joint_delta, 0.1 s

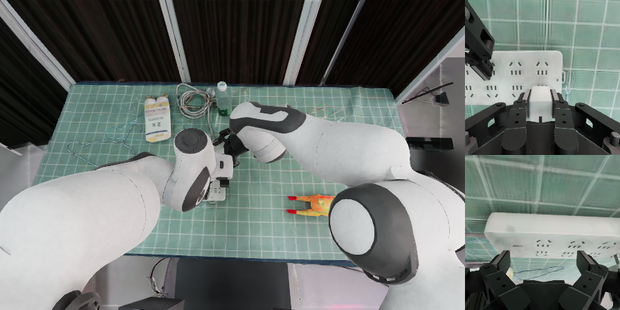R joints -10 47 32 -106 42 142 13, 568 76 48, -13 72 -69, -98 -18 0, 85. L joints -36 12 14 -143 -5 155 24, 443 90 78, 1 1 -100, -100 -8 -1, 24. Camera 200 -28 884, 41 5 -91, 8 -100 -2

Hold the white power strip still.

R506510497505500517496501 L498492502494503497496476
